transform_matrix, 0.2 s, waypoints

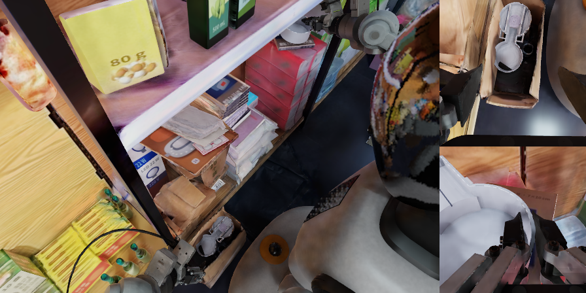R 480 -591 510, 84 -31 -44, -37 -93 -5, 10. L 270 200 268, 7 -56 -83, -99 -12 0, 72. Camera 107 274 1118, 35 -39 -85, -75 -67 0
right matrix: 0.393 -0.367 0.843 0.480 -0.202 -0.929 -0.310 -0.591 0.897 -0.049 -0.439 0.510; gripper: 0.010
left matrix: 0.099 -0.993 0.066 0.270 -0.820 -0.119 -0.560 0.200 0.564 0.001 -0.826 0.268; gripper: 0.072

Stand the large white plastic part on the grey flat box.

right matrix: 0.402 -0.416 0.815 0.484 -0.228 -0.908 -0.351 -0.608 0.887 -0.044 -0.460 0.508; gripper: 0.000
left matrix: 0.099 -0.993 0.068 0.270 -0.820 -0.120 -0.559 0.201 0.563 0.000 -0.826 0.268
